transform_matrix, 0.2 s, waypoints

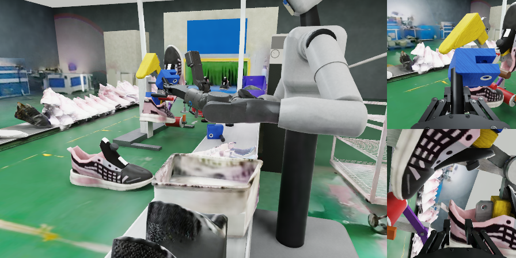R 530 -43 158, 100 4 0, -1 27 96, 21. L 486 292 251, 80 -58 16, -59 -81 0, 17. Camera 146 1144 328, 27 -93 -25, -96 -28 1
right matrix: -0.035 -0.007 0.999 0.530 0.963 0.267 0.036 -0.043 -0.267 0.964 -0.003 0.158; gripper: 0.021
left matrix: -0.128 -0.588 0.798 0.486 0.089 -0.809 -0.581 0.292 0.988 -0.003 0.156 0.251; gripper: 0.017

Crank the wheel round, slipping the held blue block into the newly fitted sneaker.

right matrix: -0.139 0.025 0.990 0.516 0.973 0.188 0.132 -0.014 -0.182 0.982 -0.050 0.175; gripper: 0.034
left matrix: -0.130 -0.588 0.798 0.486 0.090 -0.809 -0.581 0.292 0.987 -0.004 0.158 0.251; gripper: 0.000
